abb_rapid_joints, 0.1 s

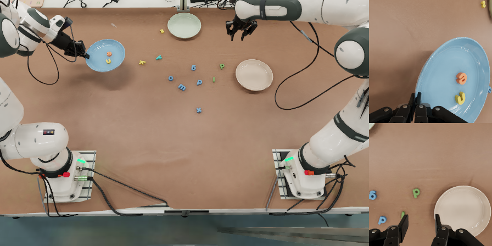R joints 21 14 6 -108 -2 123 29, 550 -247 220, 1 0 -100, -1 -100 0, 45. L joints 7 16 2 -126 -43 127 40, 532 494 116, 2 -54 -84, 0 -84 54, 5. Camera -264 29 1087, 40 -2 -92, -2 -100 1
T_ROB_R: MoveAbsJ [21.3,13.6,5.6,-108.1,-2.4,122.8,29.1], vmax, fine, tool0;
T_ROB_R: g_MoveTo 45.2;
T_ROB_L: MoveAbsJ [6.9,16.0,2.2,-125.7,-43.2,127.3,40.0], vmax, fine, tool0;
T_ROB_L: g_MoveTo 5.5;

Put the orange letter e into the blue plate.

T_ROB_R: MoveAbsJ [21.4,14.0,5.6,-107.6,-2.5,122.4,29.3], vmax, fine, tool0;
T_ROB_R: g_MoveTo 45.7;
T_ROB_L: MoveAbsJ [11.4,17.8,6.0,-123.0,-38.5,122.3,44.2], vmax, fine, tool0;
T_ROB_L: g_MoveTo 0.4;
